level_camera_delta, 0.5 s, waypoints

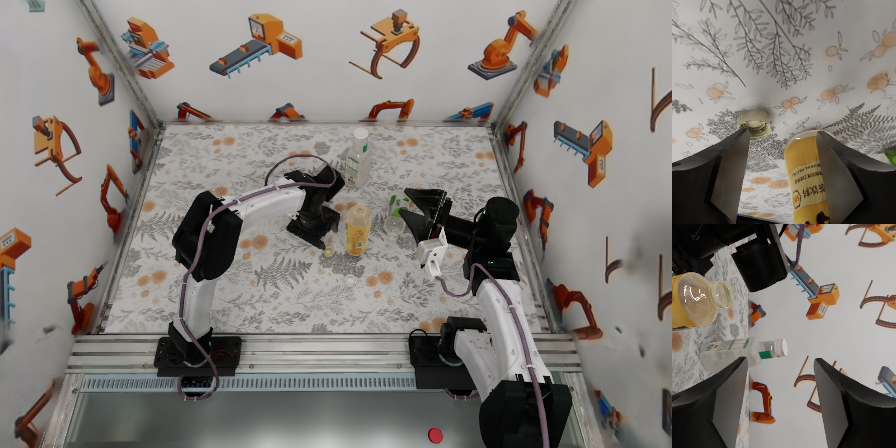R 157 671 427, -92 6 39, 6 -96 27, 54. L -20 903 466, 5 99 13, 52 -13 84, 55. Camera 944, 1 87 49, 100 -1 0

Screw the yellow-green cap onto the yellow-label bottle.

R500500500500500500501 L493503480493502504499
